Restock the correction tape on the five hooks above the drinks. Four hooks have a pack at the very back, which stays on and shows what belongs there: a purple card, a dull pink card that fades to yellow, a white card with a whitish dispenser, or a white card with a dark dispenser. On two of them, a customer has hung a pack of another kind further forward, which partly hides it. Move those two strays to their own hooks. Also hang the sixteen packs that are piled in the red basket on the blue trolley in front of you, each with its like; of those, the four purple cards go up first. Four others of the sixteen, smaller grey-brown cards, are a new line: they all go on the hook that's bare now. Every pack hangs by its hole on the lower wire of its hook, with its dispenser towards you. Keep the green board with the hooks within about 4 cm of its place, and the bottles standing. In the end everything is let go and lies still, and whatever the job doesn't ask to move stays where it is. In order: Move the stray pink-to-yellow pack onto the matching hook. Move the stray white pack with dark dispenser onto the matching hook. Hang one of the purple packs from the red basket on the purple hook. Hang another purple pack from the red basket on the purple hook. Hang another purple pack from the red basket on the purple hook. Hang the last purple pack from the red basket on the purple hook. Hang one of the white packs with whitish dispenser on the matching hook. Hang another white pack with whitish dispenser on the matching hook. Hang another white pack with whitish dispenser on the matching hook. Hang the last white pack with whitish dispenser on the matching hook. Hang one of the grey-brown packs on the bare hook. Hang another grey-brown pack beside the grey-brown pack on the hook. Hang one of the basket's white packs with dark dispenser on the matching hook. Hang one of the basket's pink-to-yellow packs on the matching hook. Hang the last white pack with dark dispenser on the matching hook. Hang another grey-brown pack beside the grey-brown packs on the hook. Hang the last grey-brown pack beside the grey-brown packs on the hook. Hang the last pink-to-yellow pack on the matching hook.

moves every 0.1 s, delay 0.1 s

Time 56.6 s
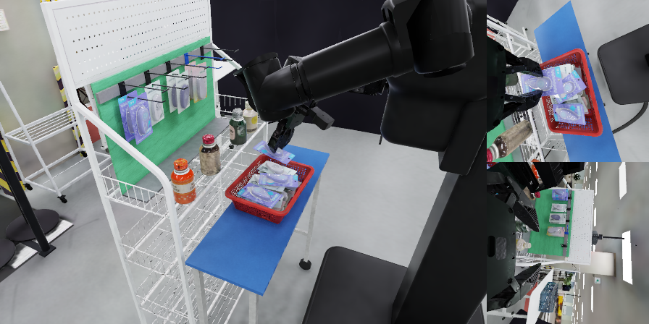C533 R545586534404493528528492596090e678577476 L522645492473595514434492425033e510561408

L478470480518506498490
L478471479518505498490
L478472478518505497490
L475470477518505499490
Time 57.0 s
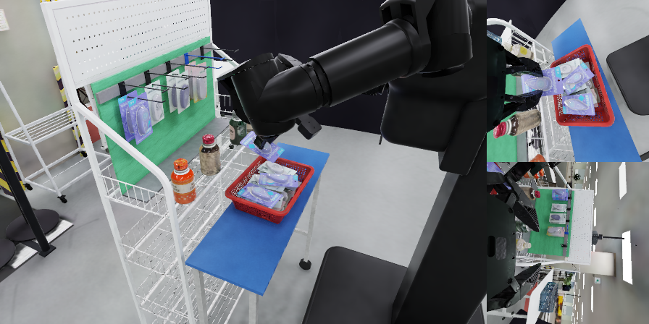C533 R545586534404493528528492596090e678577476 L512634483478589540429514431033e507553379

L472468475518504501490
L470466473517501505490
L468465471515498509490
L484479484514480490490
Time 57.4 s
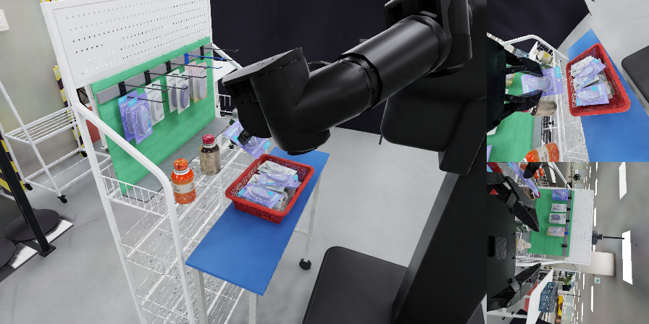C533 R545586534404493528528492596090e678577476 L499621472476575562425526439033e515546354

L498494496515465470490
L502501500515461464490e512518492
L500502498514461464490e512518494
L501500500515461464490
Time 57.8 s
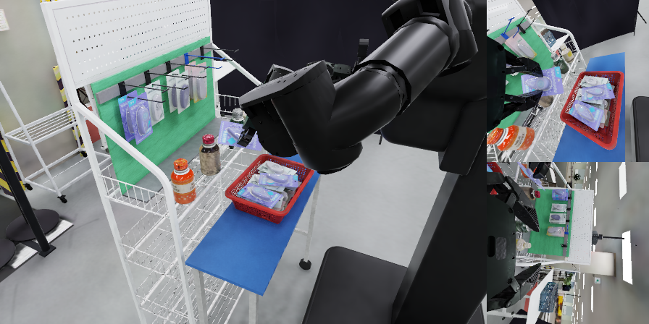C533 R545586534404493528528492596090e678577476 L497618470473571565478561424033e521548346

L502499501515461465490
L503499502515461465490
L503498503515461464490
L501497502515461465490
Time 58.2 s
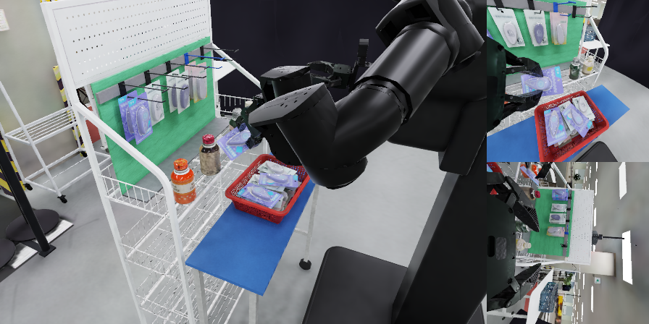C533 R545586534404493528528492596090e678577476 L497618469474572564555566449033e524556346

L499495502516460466490
L497495502516459465490e525552515
L496495501516458464490e538568526
L494497498516457463490
